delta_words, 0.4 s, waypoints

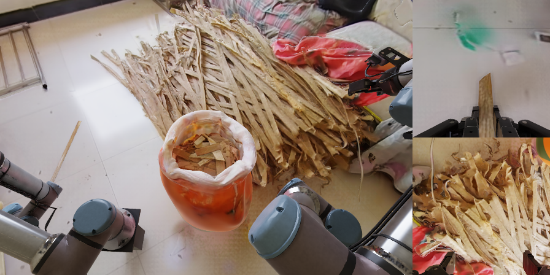R 516 521 506, 2 86 51, -100 1 1, 88. L -727 1249 91, 28 82 -50, -87 0 -50, 20. Camera 1265, 2 85 53, 100 -2 0

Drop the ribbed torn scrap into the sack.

L right 57 up 128 away 105 tipaway 3 cw 5 tipleft 1 close 20
